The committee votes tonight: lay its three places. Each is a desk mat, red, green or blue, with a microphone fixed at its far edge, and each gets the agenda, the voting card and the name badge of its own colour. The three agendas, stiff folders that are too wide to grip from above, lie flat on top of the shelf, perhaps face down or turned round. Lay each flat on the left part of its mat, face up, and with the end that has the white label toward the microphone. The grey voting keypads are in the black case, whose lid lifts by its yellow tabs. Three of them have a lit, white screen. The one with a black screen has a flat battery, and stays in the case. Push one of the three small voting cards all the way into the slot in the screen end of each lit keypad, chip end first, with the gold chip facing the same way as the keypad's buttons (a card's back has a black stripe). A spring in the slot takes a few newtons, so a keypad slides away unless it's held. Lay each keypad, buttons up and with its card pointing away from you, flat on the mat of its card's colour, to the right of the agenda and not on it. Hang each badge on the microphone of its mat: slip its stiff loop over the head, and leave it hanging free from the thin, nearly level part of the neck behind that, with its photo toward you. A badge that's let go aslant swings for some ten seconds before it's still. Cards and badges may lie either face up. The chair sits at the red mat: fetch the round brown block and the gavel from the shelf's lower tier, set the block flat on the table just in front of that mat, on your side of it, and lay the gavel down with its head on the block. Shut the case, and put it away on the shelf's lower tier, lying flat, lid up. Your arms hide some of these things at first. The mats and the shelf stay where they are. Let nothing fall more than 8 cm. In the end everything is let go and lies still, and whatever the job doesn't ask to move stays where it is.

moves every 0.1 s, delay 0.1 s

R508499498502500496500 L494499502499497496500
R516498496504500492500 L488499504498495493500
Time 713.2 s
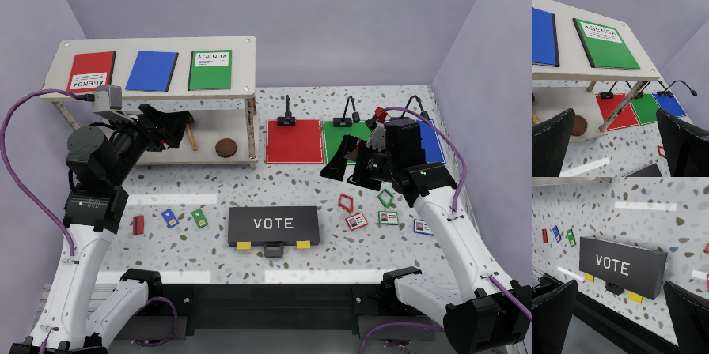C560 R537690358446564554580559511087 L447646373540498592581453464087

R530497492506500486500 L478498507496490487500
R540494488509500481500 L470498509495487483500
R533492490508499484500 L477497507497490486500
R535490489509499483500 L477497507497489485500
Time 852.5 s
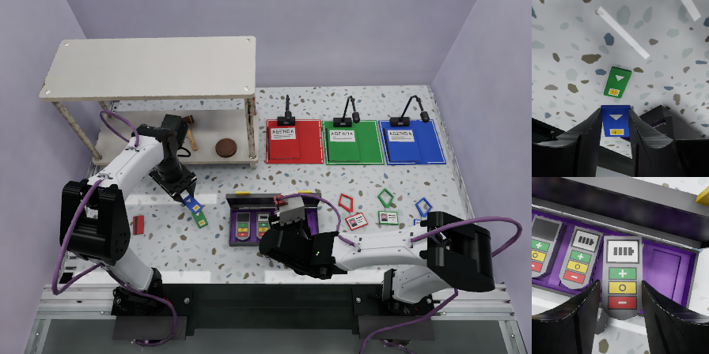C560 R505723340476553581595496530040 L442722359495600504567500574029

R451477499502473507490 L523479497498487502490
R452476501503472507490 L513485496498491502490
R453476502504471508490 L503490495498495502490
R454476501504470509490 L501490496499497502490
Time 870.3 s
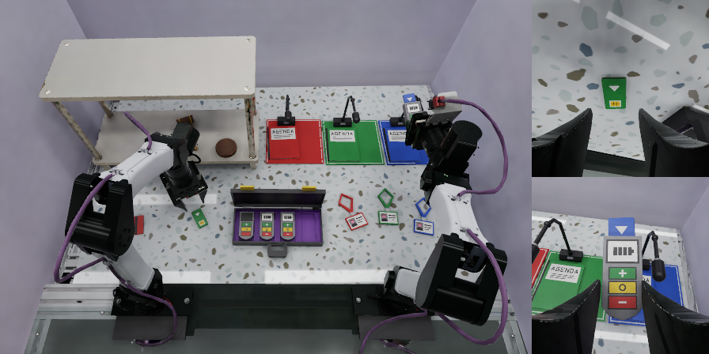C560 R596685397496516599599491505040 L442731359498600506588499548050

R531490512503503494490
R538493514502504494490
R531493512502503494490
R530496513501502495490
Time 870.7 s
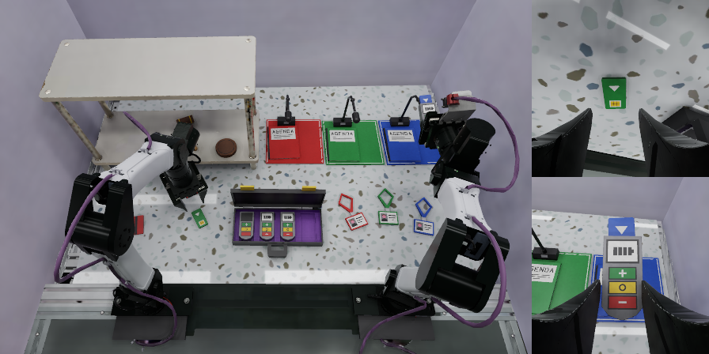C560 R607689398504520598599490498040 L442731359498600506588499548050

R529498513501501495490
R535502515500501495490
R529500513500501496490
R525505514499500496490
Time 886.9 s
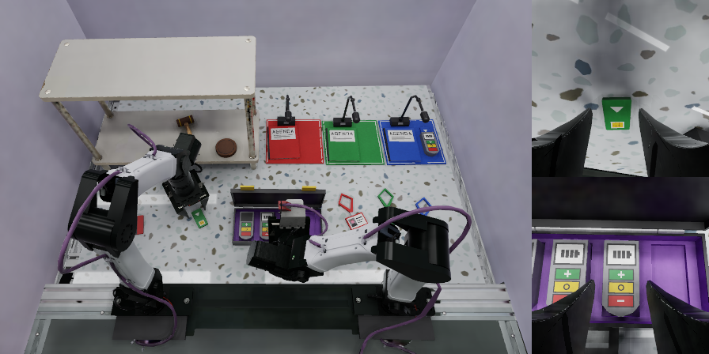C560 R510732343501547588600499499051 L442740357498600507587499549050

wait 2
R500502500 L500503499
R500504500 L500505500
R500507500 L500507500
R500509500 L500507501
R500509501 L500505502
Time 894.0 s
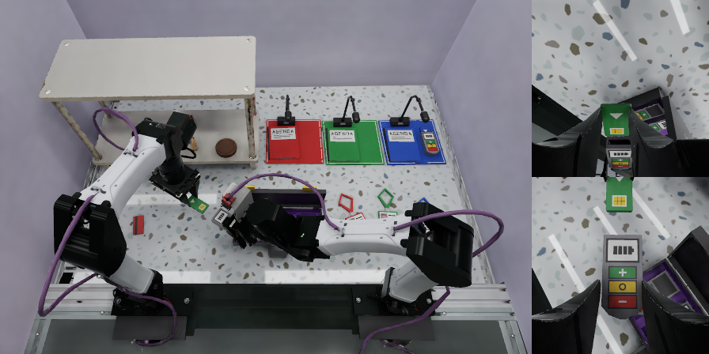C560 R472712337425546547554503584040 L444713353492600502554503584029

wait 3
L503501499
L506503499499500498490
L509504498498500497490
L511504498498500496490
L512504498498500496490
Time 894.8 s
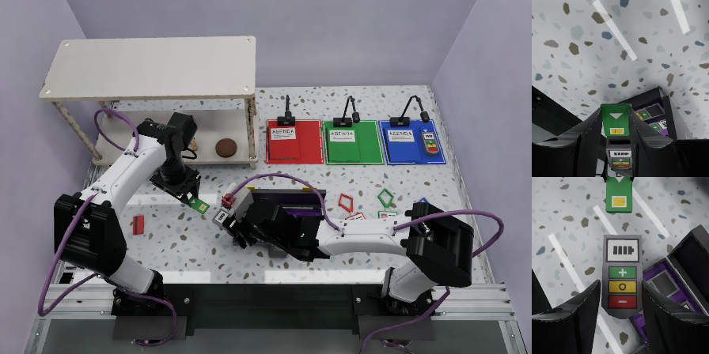C560 R472712337425546547554502584040 L445714352493600502554503584029

L512503496498499497490
L512503495
L509502496
L508502496
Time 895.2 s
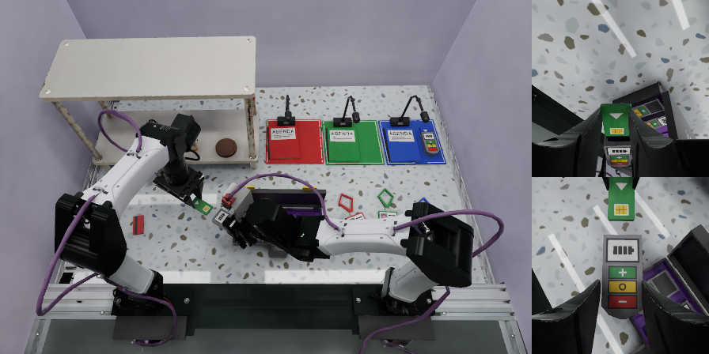C560 R472712337425546547554503584040 L447714351494600501555502584029

L507501496
L507501496
L506501497
L505500498
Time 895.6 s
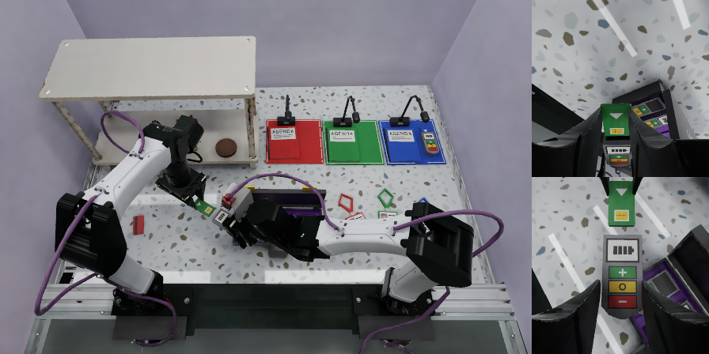C560 R472712337425546547554503584040 L448714351494600501554503584029

L504500499
L504500499
L504500499
L503500499
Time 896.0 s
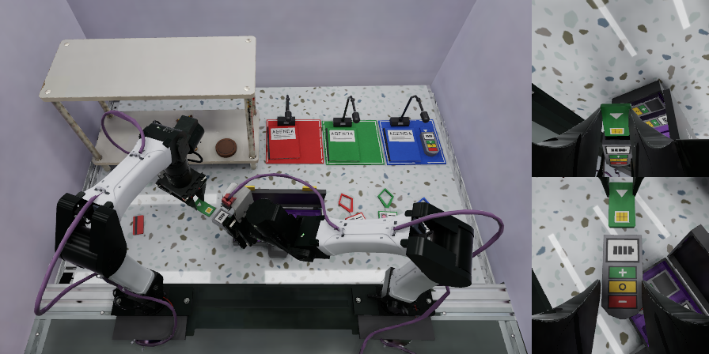C560 R472712337425546547554503584040 L449715351494600500554503584029

L502500499
hold
hold
hold
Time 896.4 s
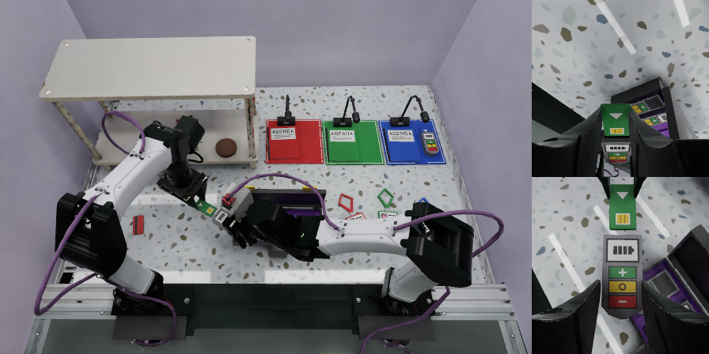C560 R472712337425546547554503584040 L449714351495600500554502584029

hold
L501501499
L502501498
L503502498
L503502497
L502502498
L501502499
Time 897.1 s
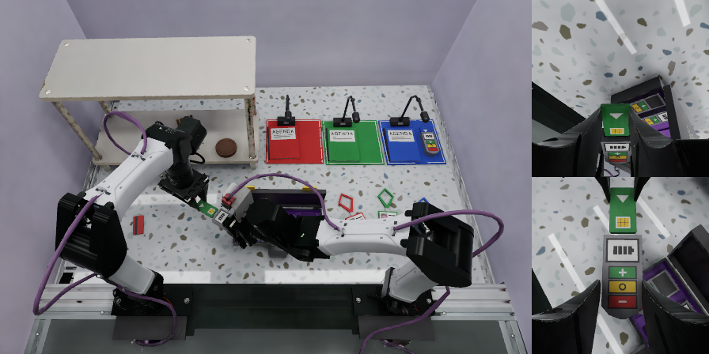C560 R472712337425546547554503584040 L450715350495600500554503584029

hold
hold
hold
hold
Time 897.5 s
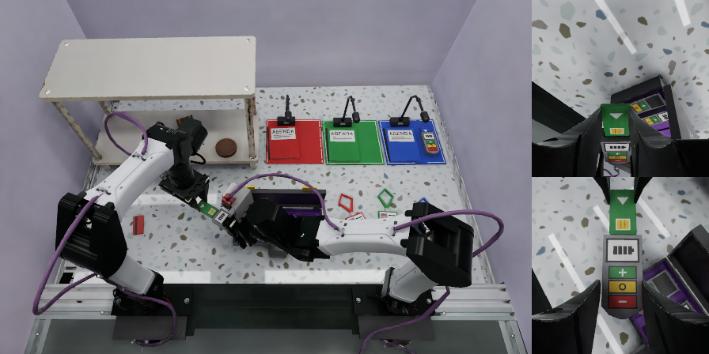C560 R472712337425546547554503584040 L450715350495600500554503584029

L501501499
L502501499501501500490
L504501498501502500490
L504500498
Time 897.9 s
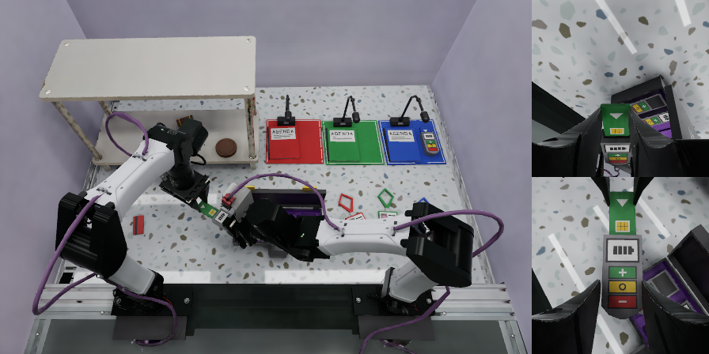C560 R472712337425546547554503584040 L451716349495600499554503584029

L504499498501503500490
L502499499
L501499499
hold
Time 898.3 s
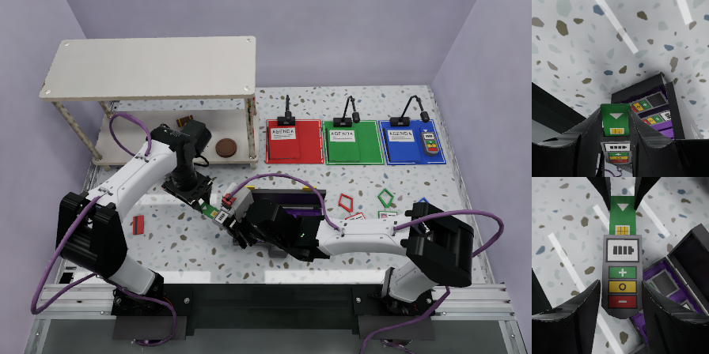C560 R472712337425547547554503584040 L452716349495600500556503583029

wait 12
L501499499
L503499498
L505500497499500499490
L507500496499500498490
L508501495498499497490
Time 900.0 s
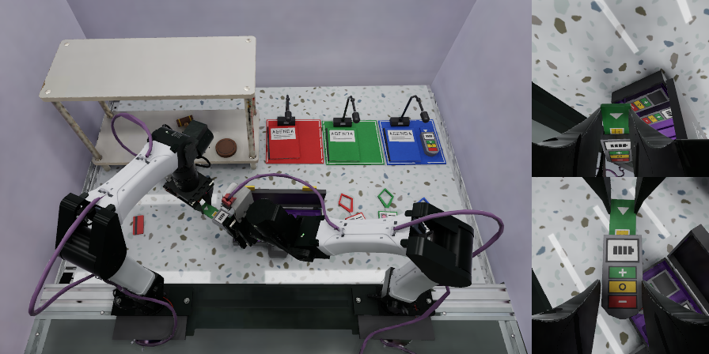C560 R472712337425547547554503584040 L453715348496600501557502582029

L510501493497499496490
L511502492497499496490
L512502492497498496490
L514501490497498496490
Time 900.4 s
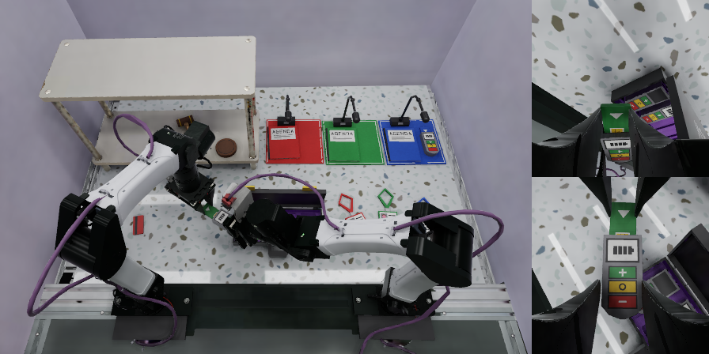C560 R472712337425547547554502584040 L454716348496600501558501581029

L516500490497498495490
R498498501 L518499489497498495490
R498497501 L519498487496498494490
R498497501 L518498488496498494490
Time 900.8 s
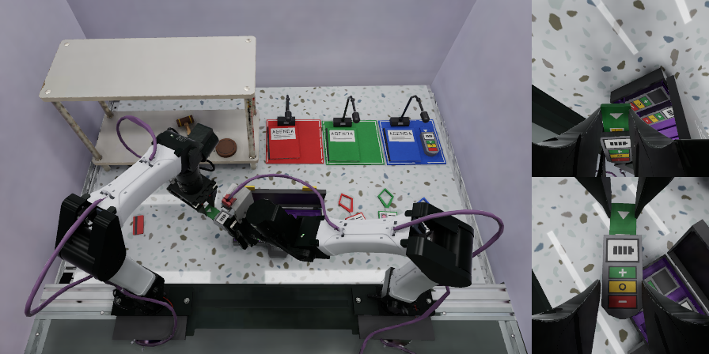C560 R472713337426548547554502584040 L456716347496600502559501581029

R498497500 L516499489496497495490
R498497500 L515499489496497495490
R498497500 L515499490496497495490
R498497501 L515499490496498495490
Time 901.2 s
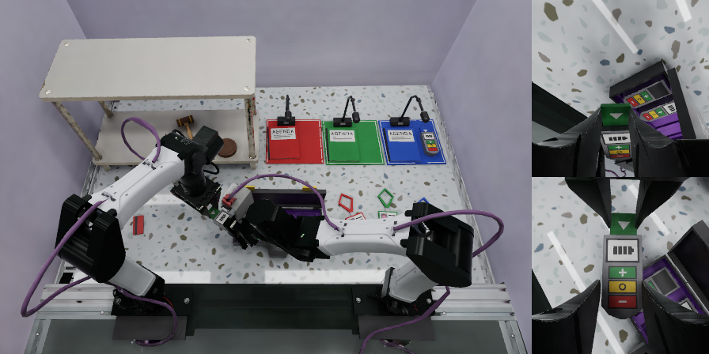C560 R472713337426548547554502584040 L458716346496600502558501581029

R498497501 L515499490495498495490
R498497501 L514499490495498495490
R498497500 L513499491495498495490
R498497500 L513499491495498495490
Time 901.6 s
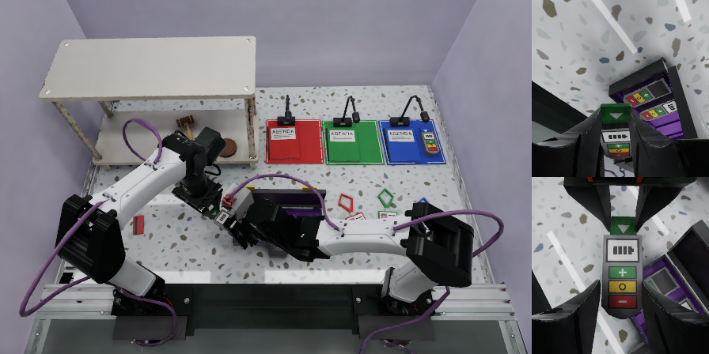C560 R473713337426548547554502584040 L459716345496600502558501581029

R498497500 L513499491496499495490
R498497501 L513499492496499495490
R498497501 L513499492496499495490
R498497501 L512499491495499494490
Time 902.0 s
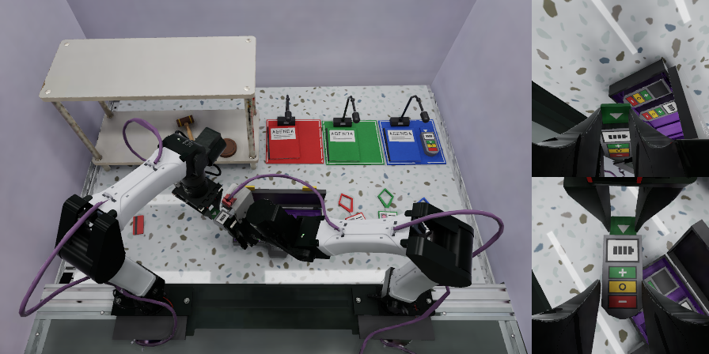C560 R473713337426548547554502584040 L459716345495600503558501582029

R498497500 L512499491495499494490
R498497500 L509499494497499496490
R498497500 L505499496498500497490
R498497501 L501500499499500499490
R498497501 L498500501500501500490
R498497501
R498497500
R498497500 L498500500500500500518
R498497500 L498500500500500500518
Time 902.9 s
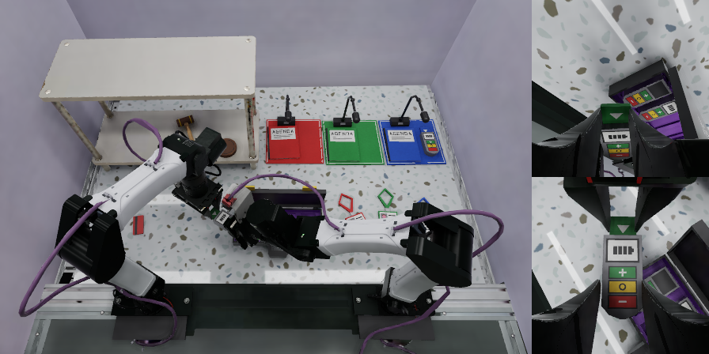C560 R473713337426548547554502584040 L459716345495600503557501582029

R498498500 L499500500500501500517
R502504499 L498500501
R507510498498499495490 L496500502
R508512497498500494490 L496500502
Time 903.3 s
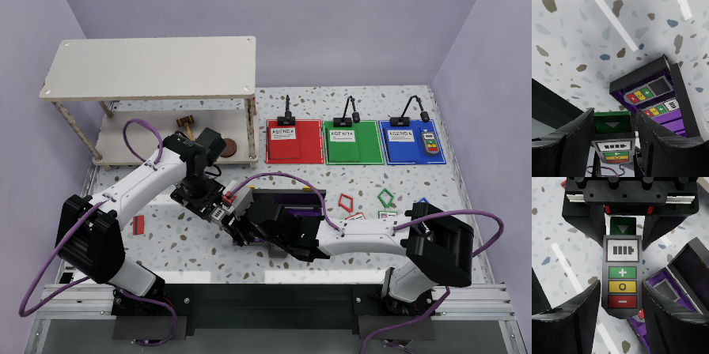C560 R470709338423541548554504584040 L459716344497600501558501581045

R507512497498499494490 L497500502
R507512497498500494490 L494496504
R507511498498500494490 L490492507
R505508498499500496490 L486486510
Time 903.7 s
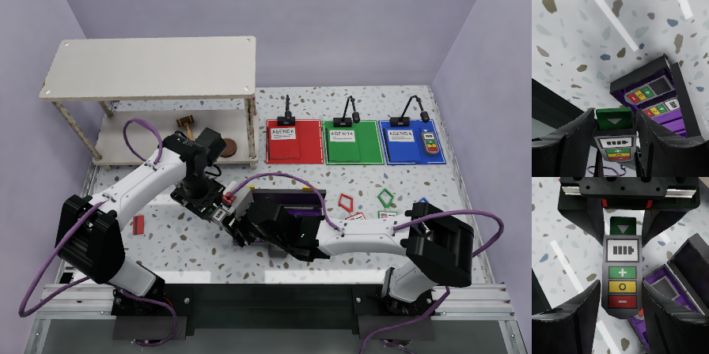C560 R471711338424544548554503584040 L459716344497600501559501581045

R503504499 L483479514
L483476515
L484477513
L478486510503504502500
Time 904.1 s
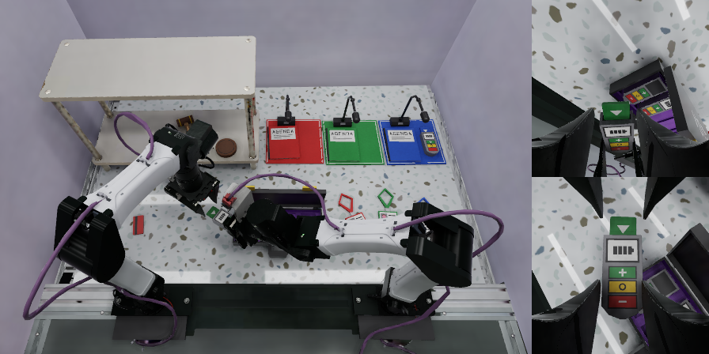C560 R472712337425547547554502584040 L455712348497600503558500581045

L472493509504508503500
L462499511507513504500
L455505512509517506500
L462507509507516506500
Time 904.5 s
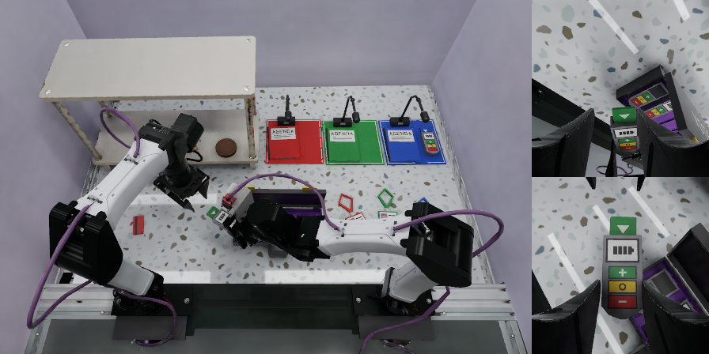C560 R472712337425547547554502584040 L446710349496600506565498576045

R501488504502500503490 L461510512509517507500
R503476508503500506490 L460511515510519507500
R503473508503500506490 L463511514509516507500
R507461512506501509490 L462510515510516507505
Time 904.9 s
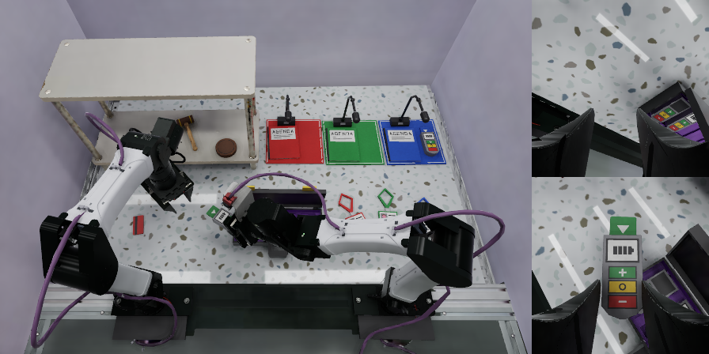C560 R473709339424545548555503584040 L435714350493599512575497566045

R509456513507501510490 L464510516510516507505
R512453516508501510490 L461513514510516507500
R517453520508502510490 L459514514510517508500
R520457521509503509490 L460514514511517508500
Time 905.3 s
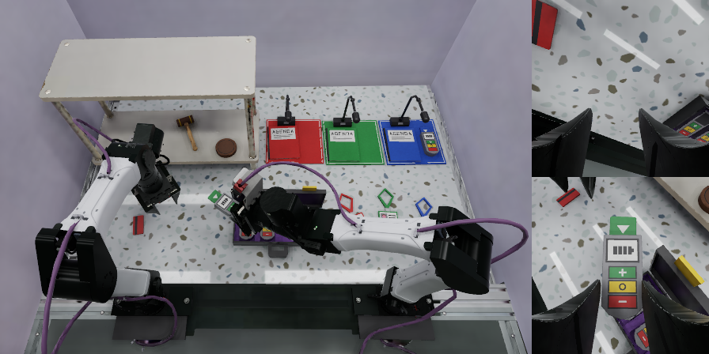C560 R476697344422534553557504582040 L425718351492598518584497555050

R521460521508503508490 L461514515511518508500
R525467522508505507490 L462514515512518507500
R528473524507506506490 L465514515512518506500
R530477525507506505490 L467514514512518505500
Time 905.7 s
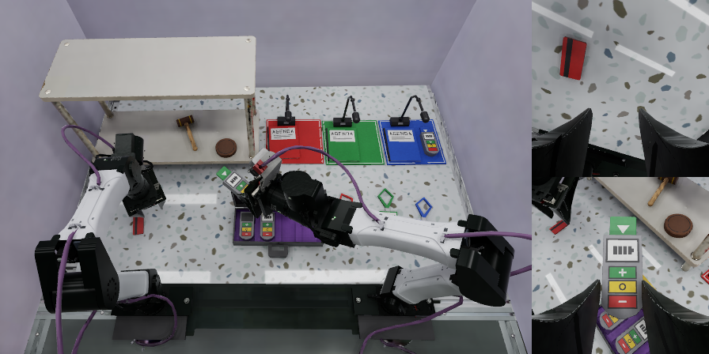C560 R484685352423523560562504578040 L413723350489596525591500542050

R533486526506507503490 L471513515513519504500
R534493526505508501490 L473512515514519504500
R534498526504508500490 L476511515514519503500
R534503526503509499490 L480508515514517503500
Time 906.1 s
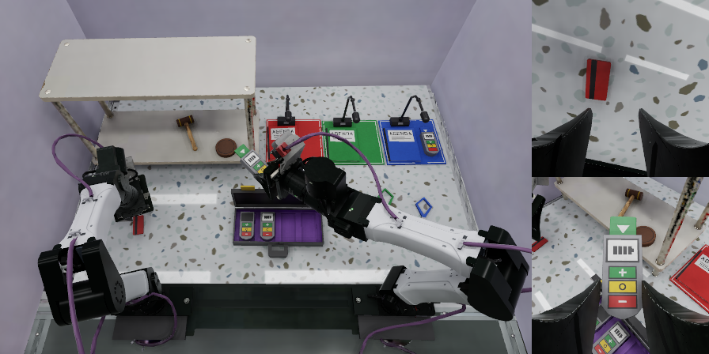C560 R494680361430518569570502571040 L405729349490594533596500529050

R535507526502509498490 L483505516513516503500
R535511525502509498490 L486503516513514502500
R535514524500509498490 L490500516511510502500
R535517524500510497490 L493498515509507501500
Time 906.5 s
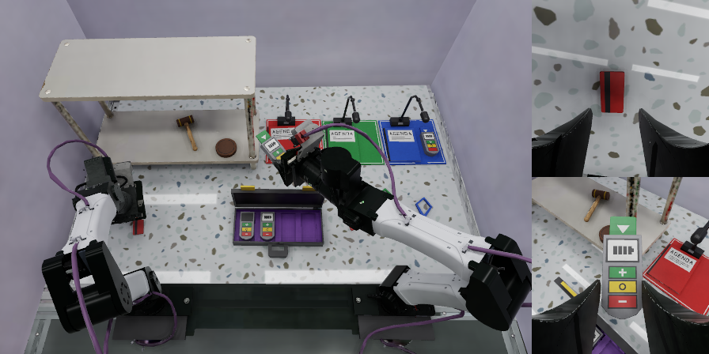C560 R506682370439519577578501562040 L401732350493591540599500517050

R534516523499509498490 L497496515507504501500
R534519522499509497490 L497496513506502500500
R534521522498509497490 L497497511505501500500
R533524521497509497490 L498497511505501499500
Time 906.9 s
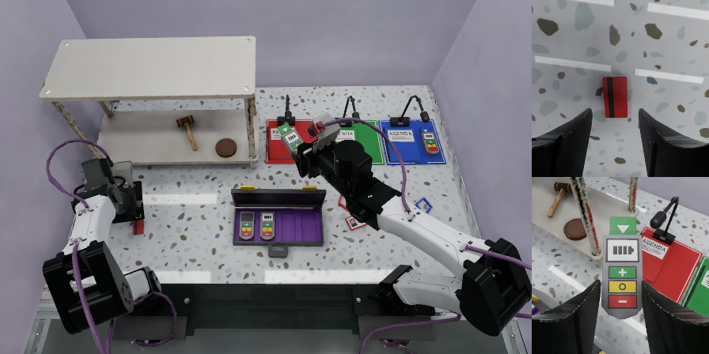C560 R518686378449522583586501552040 L401732351494590543599500514050

R533527520496509497490 L498497509505500499500
R533530519495509497490 L498498506503500499500
R533532518495509497490 L499499504
R533531517495509497490
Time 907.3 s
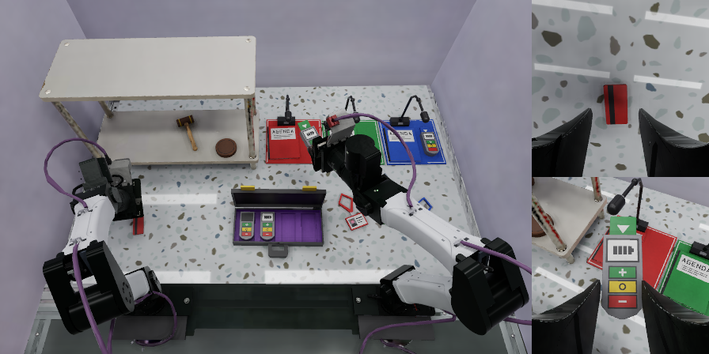C560 R530693384461528588591501541040 L400731354495588547599499513050

R533531517495509497490
R533531516494509497490
R534532515494509498490
R535533514494509498490
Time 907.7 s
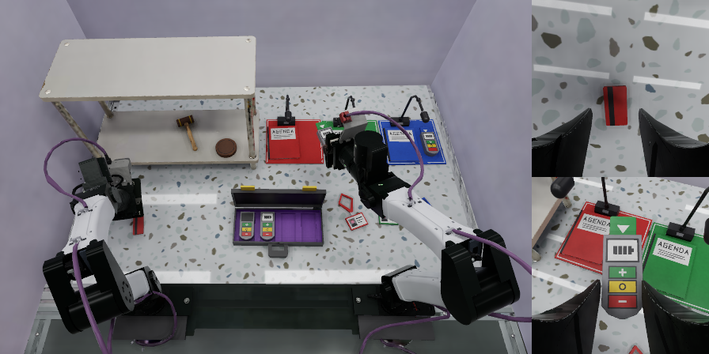C560 R542701390472535590595501530040 L400731354495588546599499513050

R535533513494509498490
R534533512494509499490
R534532512494509499490
R534531511494508499490
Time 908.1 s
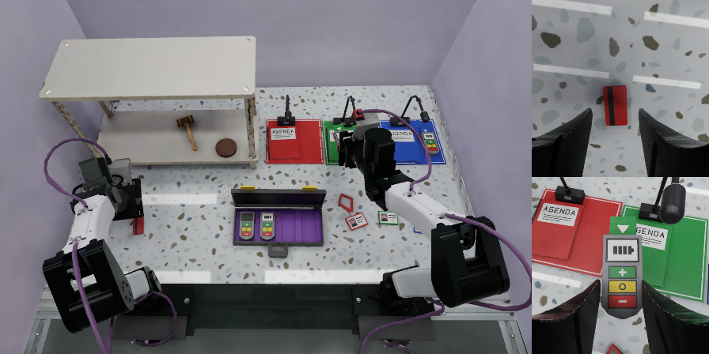C560 R554710394483541589598501518040 L400731354495588546599499513050

R534531512494508499490
R534530514495508499490
R533527516496507499490
R531522522499506499490
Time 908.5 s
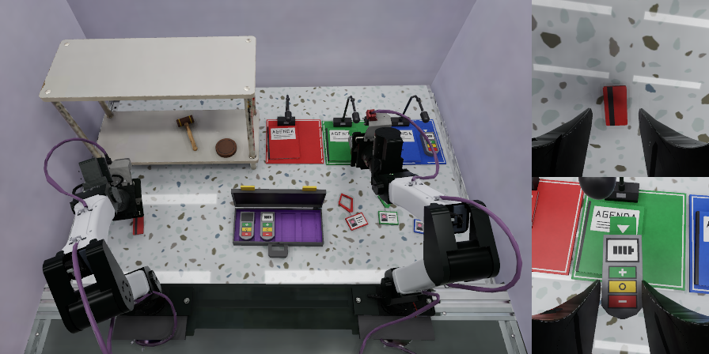C560 R566721397493550586600501507040 L400731354495589546599499513050

R528513526501504499490
R523505529504503499490
R518499528505501499490
R510496521505500499490
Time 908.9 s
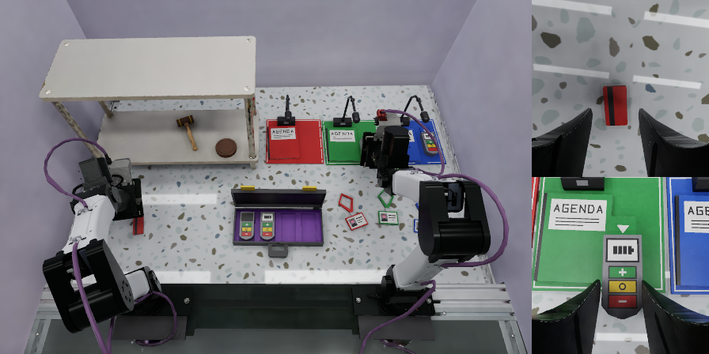C560 R575727402499553585600501500040 L400731354495588546599499513050

R507496519505499499490
R505496518505498499490
R505497519505498498490
R506497518505499498490
